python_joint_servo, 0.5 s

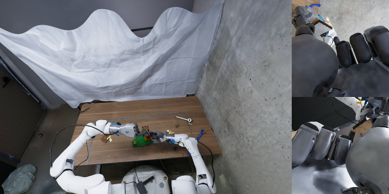R joints -60 -39 6 -118 75 -56 39, 372 -55 357, -46 71 54, -29 -69 67, 43, tips -73 -140 221, -73 -195 222, -31 -144 124, -10 -148 121, 4 -149 111. L joints 5 67 39 -121 71 -44 46, 384 -5 412, 46 -69 -56, -32 -71 63, 49, tips -57 132 228, -55 193 229, -23 143 133, -4 147 129, 11 154 118. Camera -90 -40 1311, 67 -1 -75, -6 -100 -3
right.servo_j([-1.046, -0.679, 0.107, -2.057, 1.301, -0.978, 0.672])
right.gripper.move(0.043)
right.move_thumb(-0.073, -0.140, 0.221)
right.move_index(-0.073, -0.195, 0.222)
right.move_middle(-0.031, -0.144, 0.124)
right.move_ring(-0.010, -0.148, 0.121)
right.move_little(0.004, -0.149, 0.111)
left.servo_j([0.087, 1.170, 0.682, -2.119, 1.241, -0.767, 0.803])
left.gripper.move(0.049)
left.move_thumb(-0.057, 0.132, 0.228)
left.move_index(-0.055, 0.193, 0.229)
left.move_middle(-0.023, 0.143, 0.133)
left.move_ring(-0.004, 0.147, 0.129)
left.move_little(0.011, 0.154, 0.118)

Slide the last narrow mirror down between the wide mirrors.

right.gripper.move(0.000)
right.move_ring(-0.010, -0.148, 0.122)
right.move_little(0.004, -0.150, 0.111)
left.servo_j([0.093, 1.079, 0.687, -2.070, 1.295, -0.796, 0.794])
left.gripper.move(0.048)
left.move_little(0.011, 0.155, 0.117)
